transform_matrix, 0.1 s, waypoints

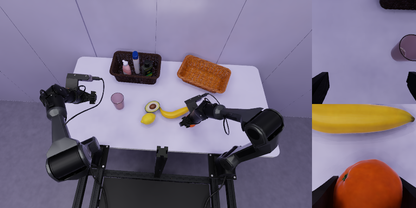R 206 -159 62, 18 9 -98, 49 -87 1, 64. L 222 362 214, 49 -1 -87, -2 -100 0, 99. Camera -185 19 953, 47 1 -88, 7 -100 2
right matrix: 0.851 0.493 0.181 0.206 0.486 -0.870 0.086 -0.159 0.200 0.015 -0.980 0.062; gripper: 0.064
left matrix: 0.874 -0.018 0.486 0.222 -0.014 -1.000 -0.012 0.362 0.486 0.003 -0.874 0.214; gripper: 0.099

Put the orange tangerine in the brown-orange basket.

right matrix: 0.840 0.505 0.198 0.209 0.493 -0.863 0.107 -0.154 0.225 0.008 -0.974 0.069; gripper: 0.024
left matrix: 0.873 -0.023 0.487 0.222 -0.015 -1.000 -0.020 0.361 0.487 0.010 -0.873 0.214; gripper: 0.100
